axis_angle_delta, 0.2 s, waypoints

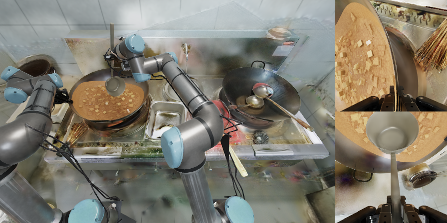R 717 292 478, 56 61 -56, -62 76 21, 16. L 602 591 245, 21 -44 -88, -35 80 -48, 8. Camera -75 -14 965, 63 -1 -77, -2 -100 0

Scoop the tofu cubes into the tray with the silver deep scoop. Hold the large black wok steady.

right position: -4.9 6.9 -1.4; rotation: -0.27 -0.68 0.68 26.2; gripper: 0.0
left position: 0.0 0.0 0.1; rotation: 0.61 -0.40 -0.68 0.3; gripper: 0.0
